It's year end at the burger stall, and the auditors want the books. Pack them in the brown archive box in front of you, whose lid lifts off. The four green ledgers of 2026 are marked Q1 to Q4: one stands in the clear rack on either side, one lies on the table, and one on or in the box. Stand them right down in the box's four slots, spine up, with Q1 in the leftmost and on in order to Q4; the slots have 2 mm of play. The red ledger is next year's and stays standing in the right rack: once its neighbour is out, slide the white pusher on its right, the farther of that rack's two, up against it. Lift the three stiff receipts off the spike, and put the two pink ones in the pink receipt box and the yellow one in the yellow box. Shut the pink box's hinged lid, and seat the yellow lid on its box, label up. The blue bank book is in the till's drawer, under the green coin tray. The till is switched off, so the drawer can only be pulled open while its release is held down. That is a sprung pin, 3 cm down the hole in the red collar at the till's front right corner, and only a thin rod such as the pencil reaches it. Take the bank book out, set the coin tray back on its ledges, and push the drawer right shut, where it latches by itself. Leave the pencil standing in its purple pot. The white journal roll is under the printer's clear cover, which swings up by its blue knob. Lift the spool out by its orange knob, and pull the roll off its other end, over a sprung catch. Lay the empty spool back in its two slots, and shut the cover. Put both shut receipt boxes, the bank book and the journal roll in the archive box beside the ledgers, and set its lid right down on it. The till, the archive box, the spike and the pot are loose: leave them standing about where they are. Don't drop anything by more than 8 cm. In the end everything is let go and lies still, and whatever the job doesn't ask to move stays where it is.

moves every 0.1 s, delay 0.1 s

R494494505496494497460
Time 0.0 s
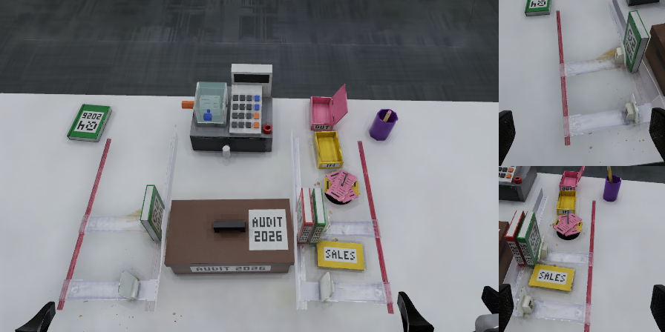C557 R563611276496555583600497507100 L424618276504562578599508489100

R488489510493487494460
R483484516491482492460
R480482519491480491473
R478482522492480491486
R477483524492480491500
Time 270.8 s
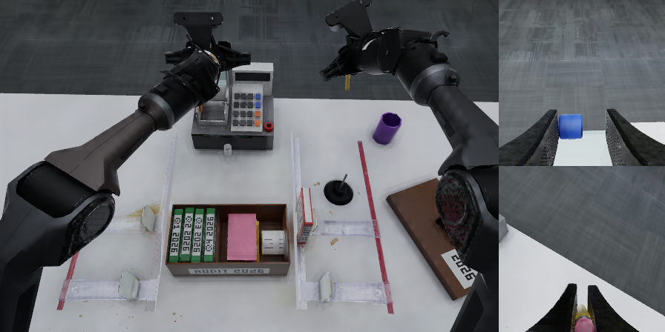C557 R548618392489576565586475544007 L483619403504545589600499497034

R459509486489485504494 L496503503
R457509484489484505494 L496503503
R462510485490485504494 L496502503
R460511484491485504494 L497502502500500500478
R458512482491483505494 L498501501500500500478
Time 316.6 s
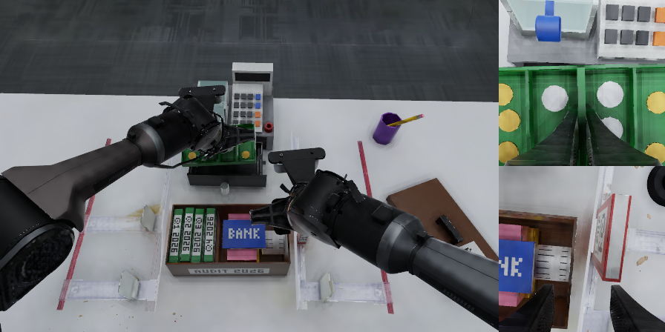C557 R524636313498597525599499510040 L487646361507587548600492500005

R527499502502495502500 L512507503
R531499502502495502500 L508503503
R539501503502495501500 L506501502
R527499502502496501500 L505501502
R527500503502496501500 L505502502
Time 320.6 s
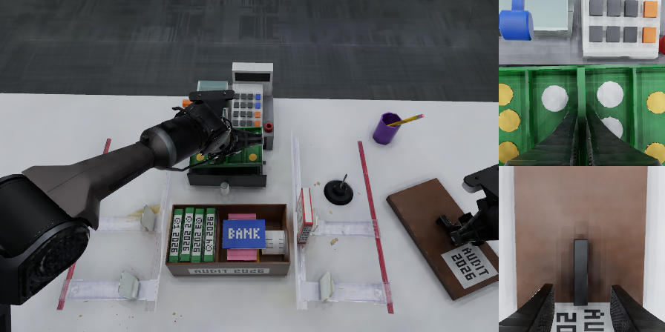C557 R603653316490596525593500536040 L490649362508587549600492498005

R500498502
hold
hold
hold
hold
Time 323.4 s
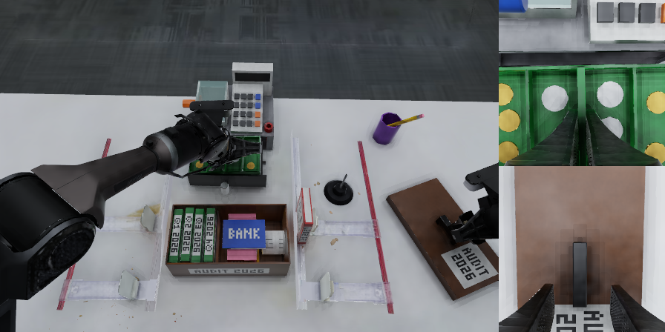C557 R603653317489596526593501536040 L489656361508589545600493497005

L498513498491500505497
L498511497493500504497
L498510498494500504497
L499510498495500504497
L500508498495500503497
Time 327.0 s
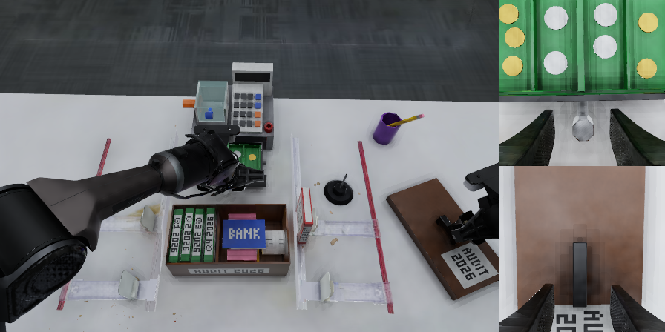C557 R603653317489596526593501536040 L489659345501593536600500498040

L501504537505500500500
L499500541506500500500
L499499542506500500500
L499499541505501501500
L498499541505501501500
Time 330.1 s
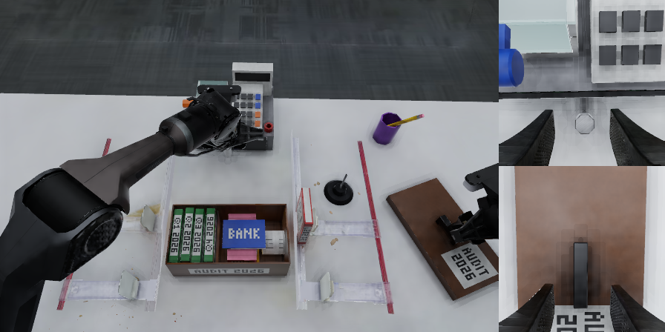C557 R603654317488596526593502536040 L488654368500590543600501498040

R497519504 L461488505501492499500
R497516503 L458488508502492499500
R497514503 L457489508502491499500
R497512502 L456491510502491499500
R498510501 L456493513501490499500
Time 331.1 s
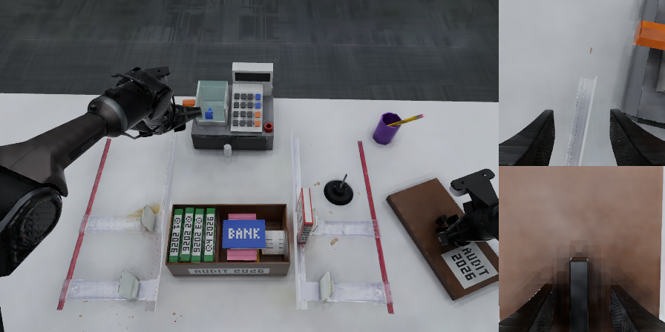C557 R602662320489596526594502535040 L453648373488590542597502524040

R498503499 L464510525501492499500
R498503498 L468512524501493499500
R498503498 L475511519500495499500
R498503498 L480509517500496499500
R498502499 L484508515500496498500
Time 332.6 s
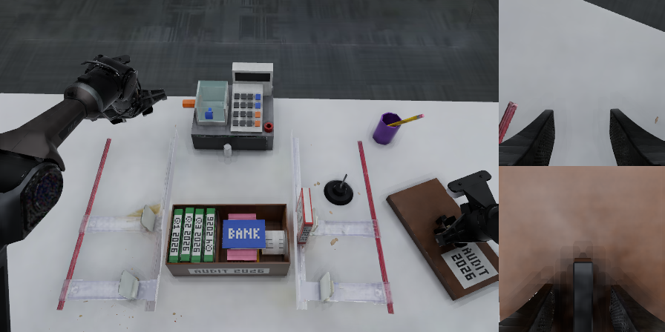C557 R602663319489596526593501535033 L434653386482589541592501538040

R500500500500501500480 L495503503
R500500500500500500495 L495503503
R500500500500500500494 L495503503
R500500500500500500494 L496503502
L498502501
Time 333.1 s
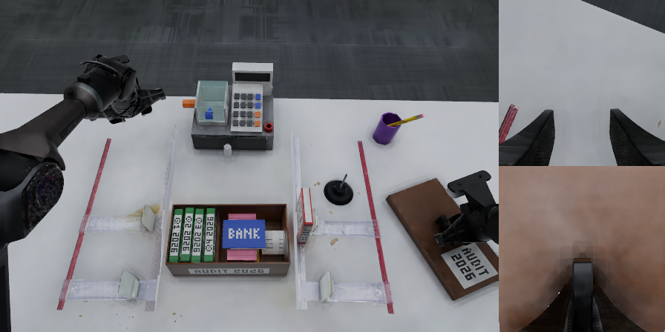C557 R602663319489596526594501535012 L433654387482589541592501539040

hold
hold
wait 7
R500488500
R500477500
R500466500
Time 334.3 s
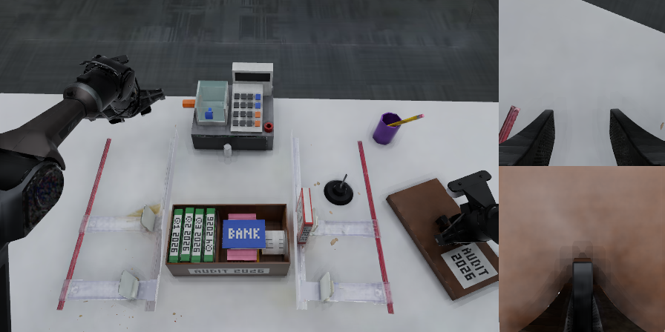C557 R602663319489596525594502534012 L433654387482589541592501539040

R500459501
R488455501502495499490
R476453500502491499490
R466459499502488499490
R462465499502487499490
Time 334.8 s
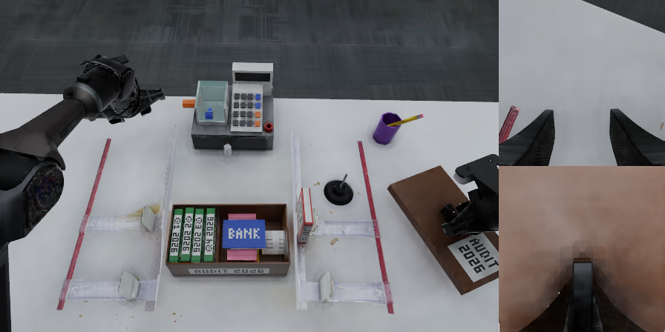C557 R597649319488596526592501539012 L433654387482589541592501539040

R462470499502487499490
R474479498501491500490
R474480497501491500490
R470478497501490499490
R464474497502488499490
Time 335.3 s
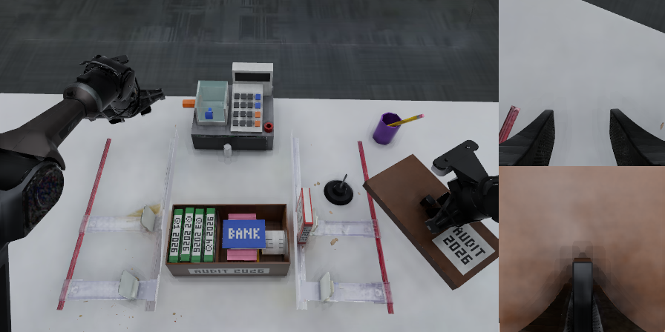C557 R582639319483595525584500553012 L433654387482589541592501539040

R474479497501491499490
R474478497501491499490
R472476499502491499490
R466471499503489499490
R475477499503492499490
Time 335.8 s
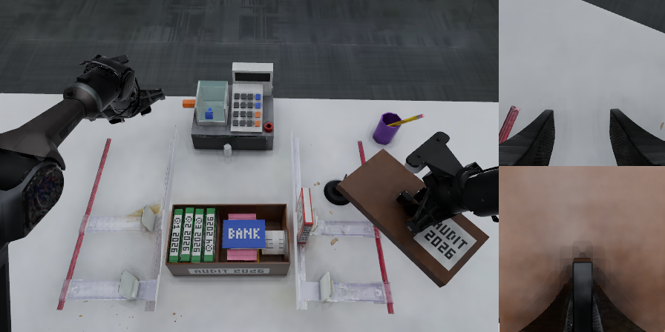C557 R569632318480595523576501565012 L433654387482589541592501539040

R474478499502491499490
R470477499502490499490
R464474499502488499490
R475479499502491499490
R474482498502491499490
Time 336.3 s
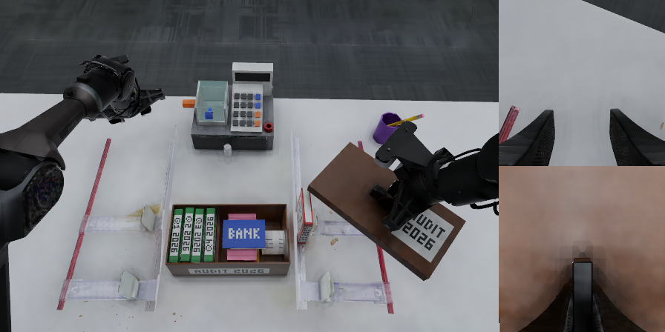C557 R557626317477595521567500574012 L433654387482589541592501539040

R469483498502490499490
R461482499502488499490
R473484500502491499490
R472488500501491499490
R468492499500489499490
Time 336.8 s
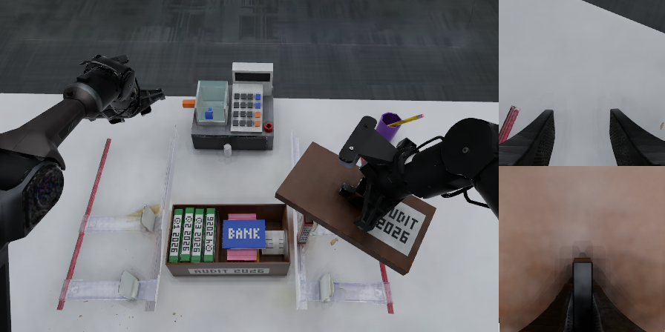C557 R543622316474595517555500583012 L433654387482589541592501539040

R460493499500487499490
R472494500500491499490
R472496500500491499490
R468499500499490499490
R461501500499487498490
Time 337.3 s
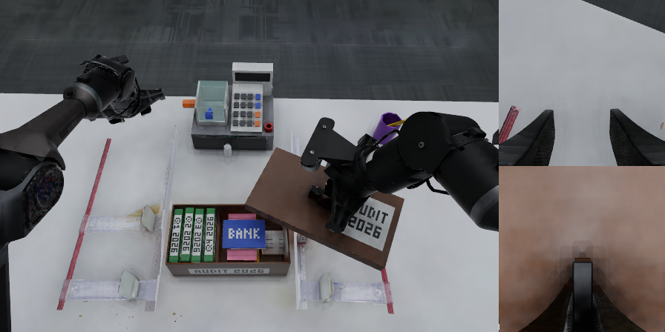C557 R529623314473596511541502591012 L433654387482589541592501539040

R472499501500491499490
R472500502500491499490
R468501502500490499490
R460503502499488499490
R471500502500491499490
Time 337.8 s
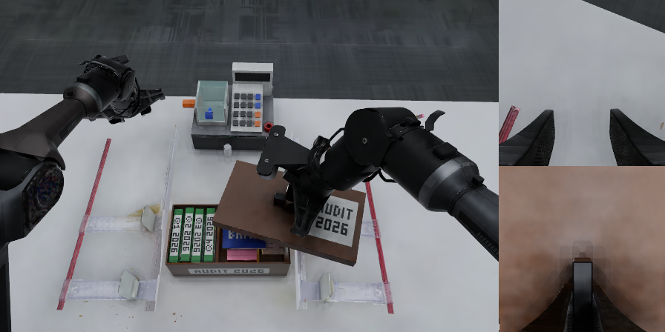C557 R516625313474596504528504596012 L433654387482589541592501539040

R471500502500491499490
R467501501499489500490
R460503500499487499490
R471501499499490499490
R473502499499491500490
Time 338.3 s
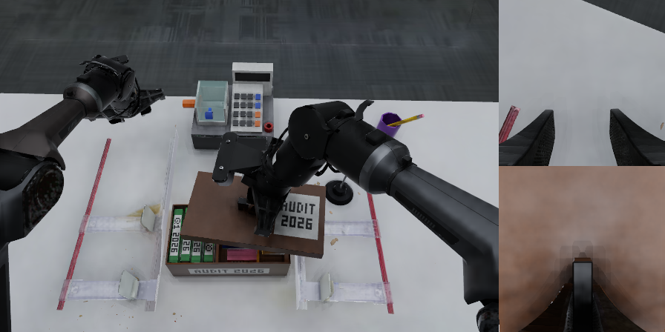C557 R502629313475597498514506599012 L433654387482589541592501539040

R475503499499491500490
R474504500500491500490
R476503499500492501490
R482499500500494501490
R489501501500496501490
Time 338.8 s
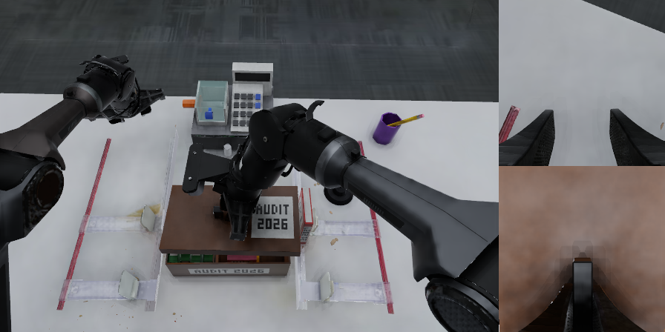C557 R493633312477597492504509600012 L433654387482589541592501539040

R493502502
R496503502
R496503502
R496503502
R496504502
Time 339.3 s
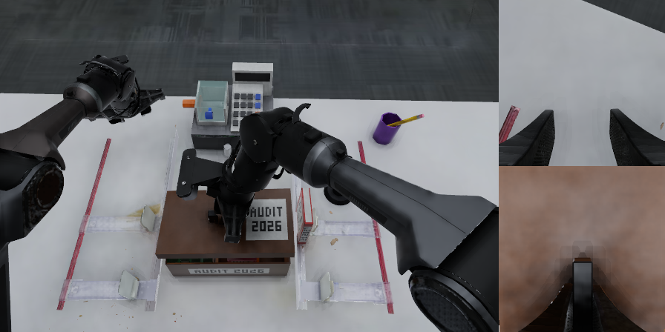C557 R491636312478597490502510599012 L433654387482589541592501539040

R496504502
R497502502
R497499503
R497497502
R498496502
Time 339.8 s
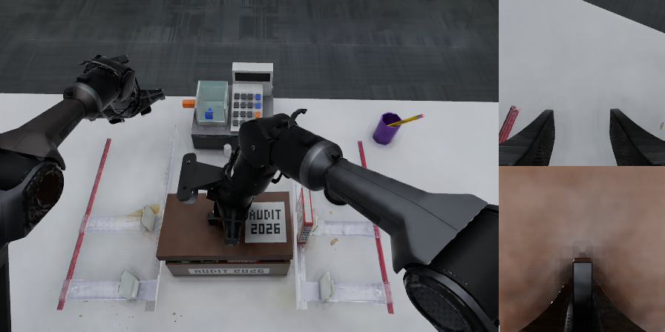C557 R491639312478597490502510599012 L433654387482589541592501539040

R498495502
R498495502
R498495502
R498496502
R498496502
R499496502
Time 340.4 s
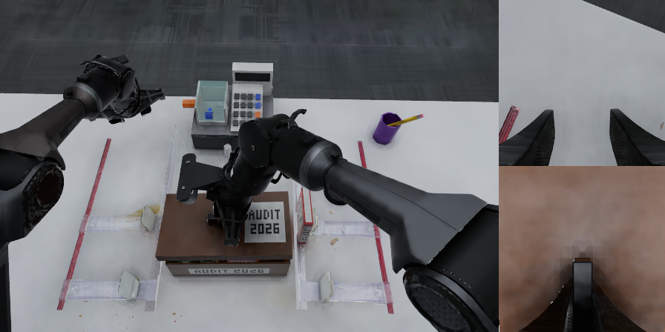C557 R490639312477597491501510600012 L433654387482589541592501539040

R499496502
R499497501
R499498500
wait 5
R501501500500499500490
R501502500
R501505500
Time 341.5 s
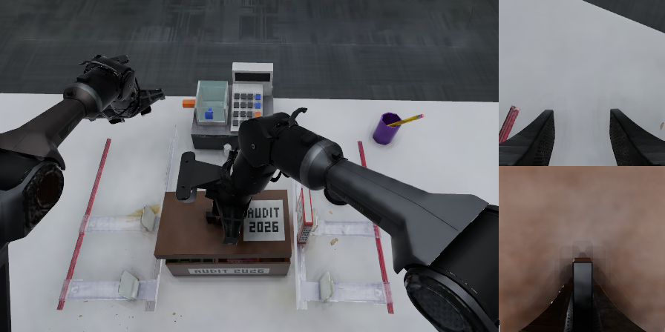C557 R490638313477597491501509600012 L433654387482589541592501539040

R500509500
R500514499
R501520499
R502518498
R502514498
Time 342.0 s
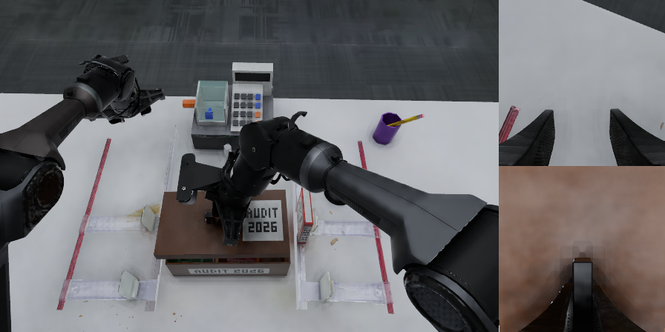C557 R490640313475597493500507600012 L433654387482589541592501539040

R505510496
R507509493
R509509491
R510506490
R507503494
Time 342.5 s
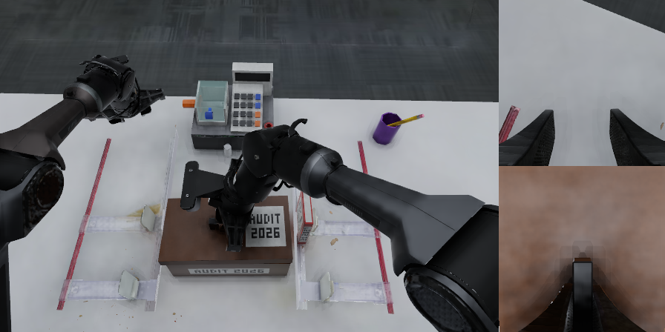C557 R491643311476597492500508600012 L433654387482589541592501539040

R504503495
R504507495501499500490
R504510495503499502490
R504511495504499502490
R502511497503500501490
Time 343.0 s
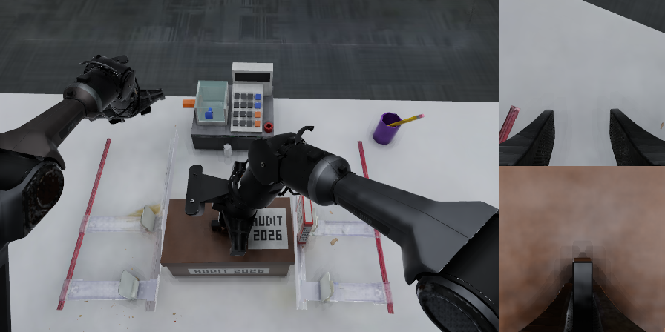C557 R492644311473596497500504600012 L433654387482589541592501539040

R502512498
R501513499501500500490
R501512499
R501510498
R502508498
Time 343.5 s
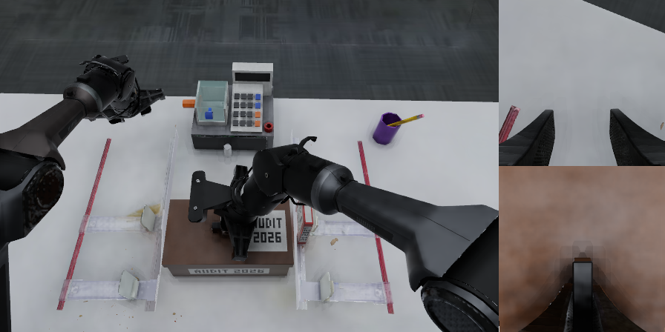C557 R492646311472596500500501600012 L433654387482589541592501539040

R502507498
R502507498
R502507497
R502507498
R502506498
R501503499
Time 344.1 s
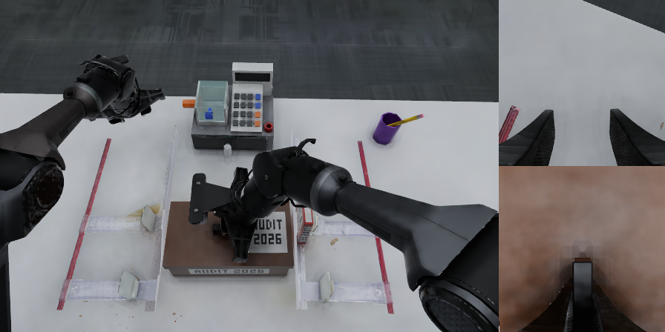C557 R492647311472596499500501600012 L433654387482589541592501539040

R501502499
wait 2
R501501499500500500524
R501500499500500500524
R501500499500500500518
hold
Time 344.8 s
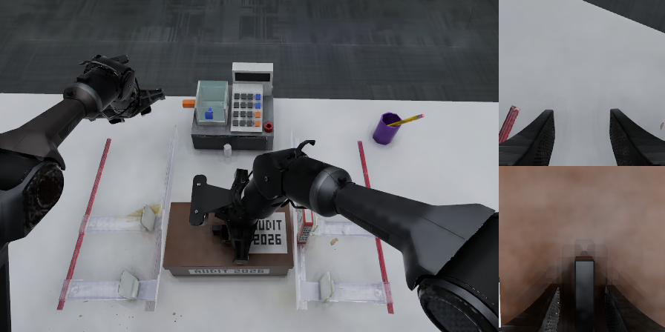C557 R492648310472596499500501600035 L433654387482589541592501539040

hold
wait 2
R499487501
R499475501
R499464500
R501460499
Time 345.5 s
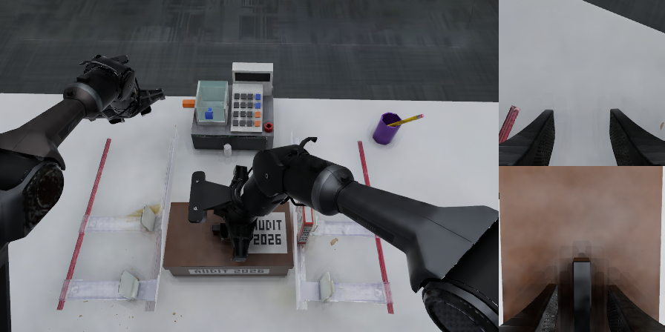C557 R492644311471596500500500600035 L433654387482589541592501539040

R506460502500501499500
R511460504500503499500
R522470512500507499525
R533479519499511499525
R536488522499512498513
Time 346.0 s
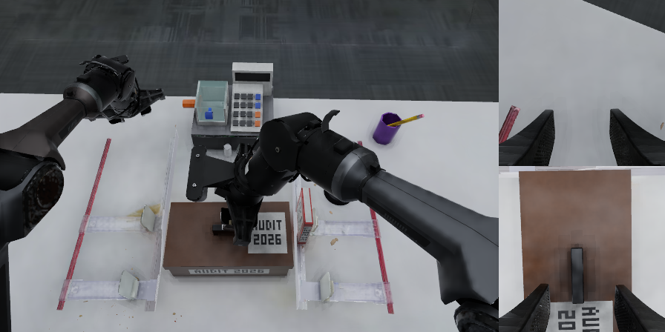C557 R496629313471596501505501600058 L433654387482589541592501539040

R537490524500513498500
R538491524500513499500
R538491524500513499500
R538491523500513499500
R539491523500513499500
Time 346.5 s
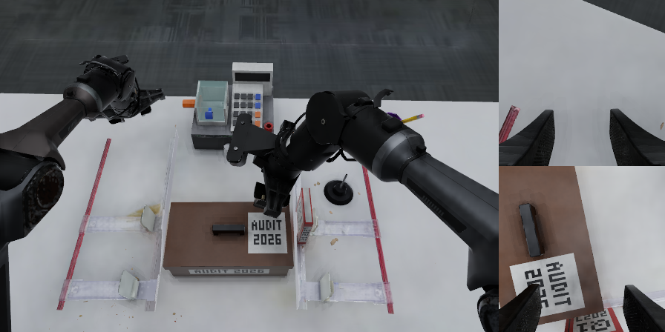C557 R509627323471596506522500598059 L433654387482589541592501539040

R537491523500513499500
R538490523500513499500
R537491522500512499500
R534492520499511499500
R526494515499509499500
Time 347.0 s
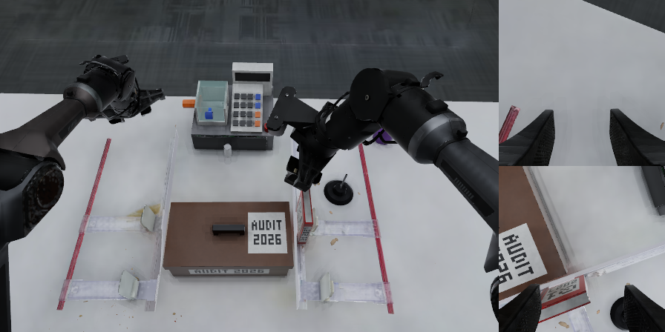C557 R523624332473596512538500592059 L433654387482589541592501539040

R522497513498507499500
R519499511498506499500
R518500510498506498500
R516500508498505498500
R514500507498505499500
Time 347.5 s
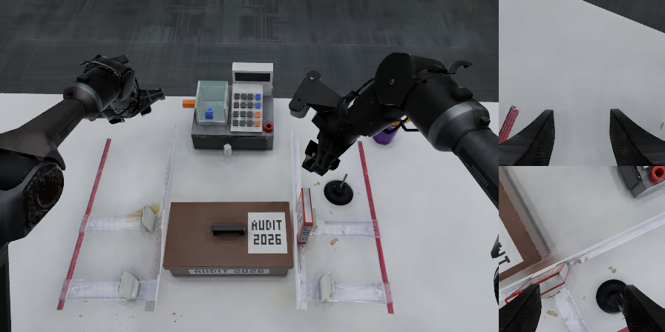C557 R531621338474596514547500588059 L433654387482589541592501539040

R512500506498504499500
R511501505498504499500
R511501505498503499500
R511501506498503499500
R509501504498503499500
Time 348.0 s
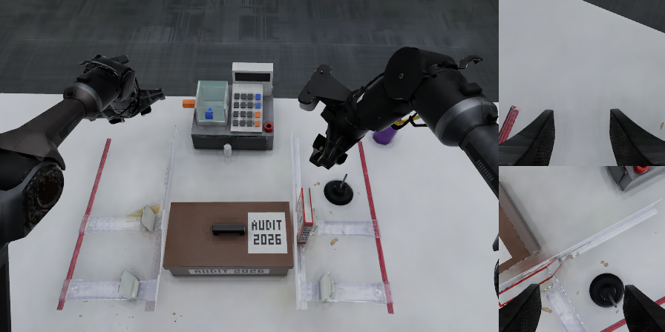C557 R534621340474596515551500586059 L433654387482589541592501539040

R506501502
R505501501
R504501501
R504501501
R503502500
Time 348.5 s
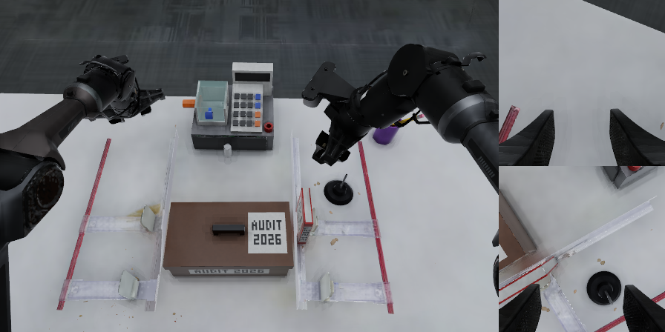C557 R535621341475596515552500585059 L433654387482589541592501539040

R502501500
hold
hold
hold
hold
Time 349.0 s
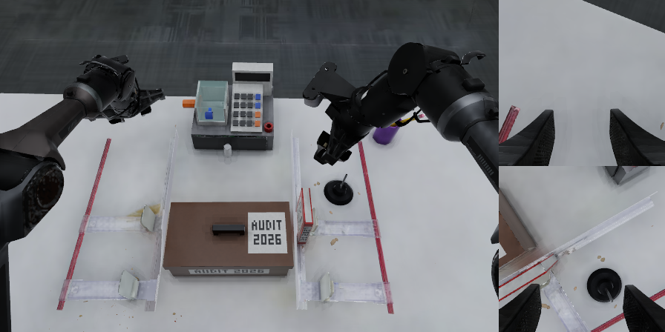C557 R535621341476596514553501585059 L433654387482589541592501539040

hold
hold
hold
hold
hold
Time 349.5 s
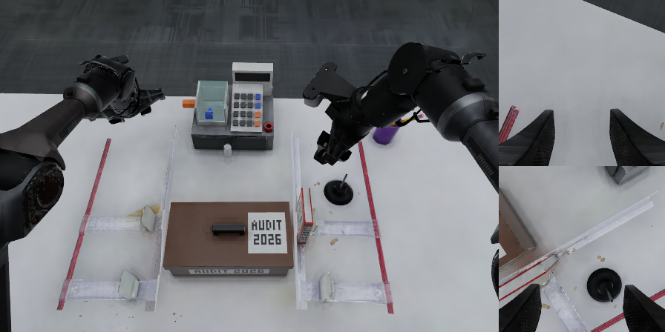C557 R535621341476596514553501585059 L433654387482589541592501539040

hold
hold
hold
hold
hold
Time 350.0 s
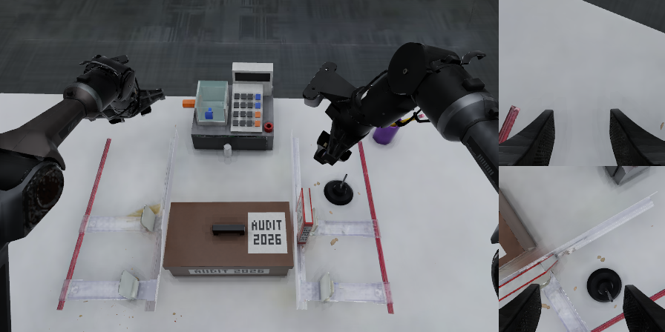C557 R535621341476596514553501585059 L433654387482589541592501539040

done
